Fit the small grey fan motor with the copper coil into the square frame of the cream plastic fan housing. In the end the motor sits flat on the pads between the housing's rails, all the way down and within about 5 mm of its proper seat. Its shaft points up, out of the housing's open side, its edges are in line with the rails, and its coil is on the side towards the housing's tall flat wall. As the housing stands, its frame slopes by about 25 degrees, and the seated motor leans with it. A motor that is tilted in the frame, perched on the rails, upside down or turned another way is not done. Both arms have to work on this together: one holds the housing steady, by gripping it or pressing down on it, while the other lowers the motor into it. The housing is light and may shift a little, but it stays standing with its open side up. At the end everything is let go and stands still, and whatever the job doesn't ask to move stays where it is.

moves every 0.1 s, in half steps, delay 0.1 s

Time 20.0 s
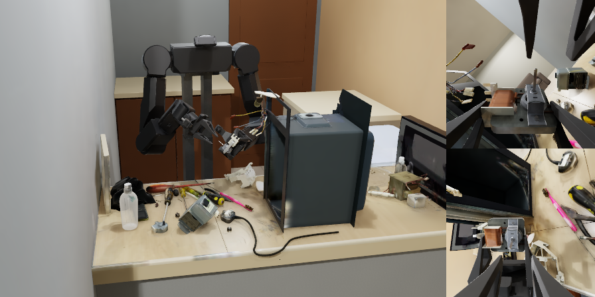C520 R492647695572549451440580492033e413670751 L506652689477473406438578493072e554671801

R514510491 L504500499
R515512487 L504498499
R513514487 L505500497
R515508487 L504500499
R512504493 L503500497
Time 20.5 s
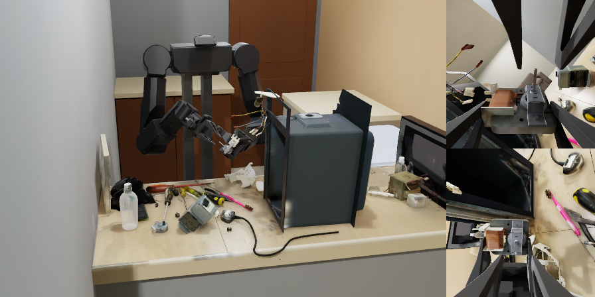C520 R495649693572550452439579490033e414670749 L506652689477473406439579492072e555671800

R512504493
R514502491
R517506490
R513502491
R508500494
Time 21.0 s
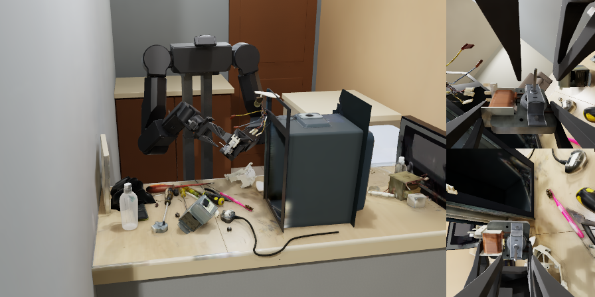C520 R497651692572550452439579490033e416670749 L506652688477473406439579492072e555671800

R505496495
R505494497
R505494497
R505494495
R505498497
hold
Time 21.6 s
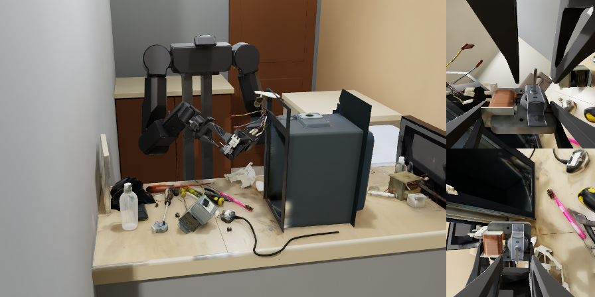C520 R498650691572550452439579490033e416670749 L506652688477473406439579492072e555671800

hold
hold
R503502497500502500500
R508506492502504500500
R511508490
R512506493
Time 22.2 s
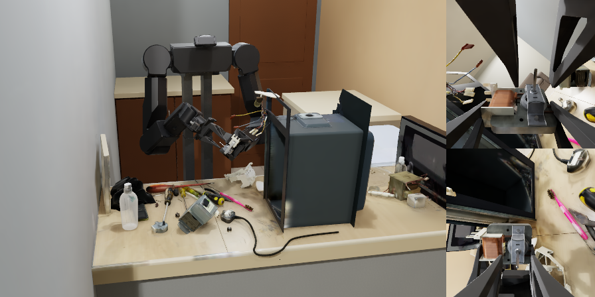C520 R499651690572550452439579491033e418670749 L506652688477473406439579492072e555671800

R508510492
R510508492
R510508494
R508504494
R505502497
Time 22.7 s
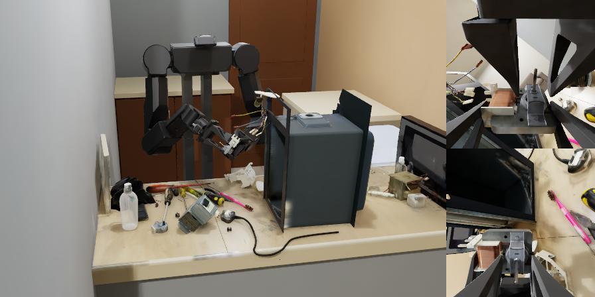C520 R501653689571550451439579492033e420670749 L506652688477473406439579492072e555671800

hold
hold
hold
R500500500500500500467
R500500500500500500467
